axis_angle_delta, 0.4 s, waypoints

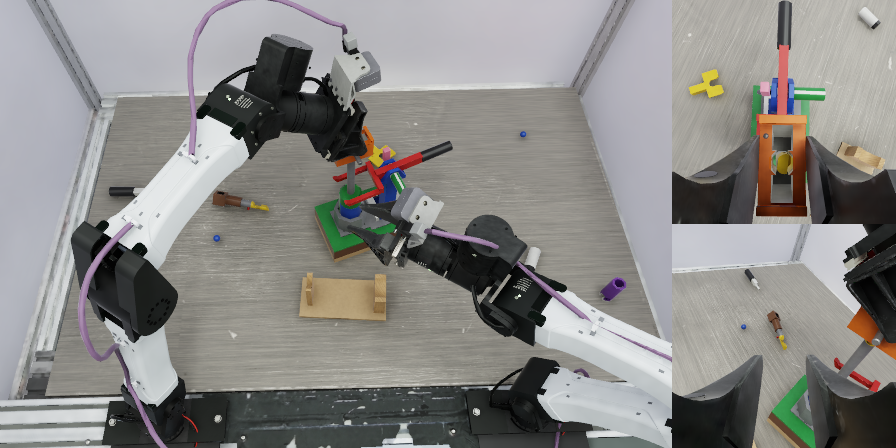R 222 -25 290, 53 85 4, 81 -52 26, 32. L 369 -28 293, 30 -81 -51, -93 -36 2, 32. Camera -182 16 959, 51 -1 -86, -3 -100 -1

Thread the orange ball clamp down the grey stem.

right position: 0.0 0.0 0.0; rotation: -0.69 0.66 0.29 0.1; gripper: 3.3
left position: 0.0 -0.1 -2.7; rotation: 0.02 -0.92 0.39 1.0; gripper: 2.6
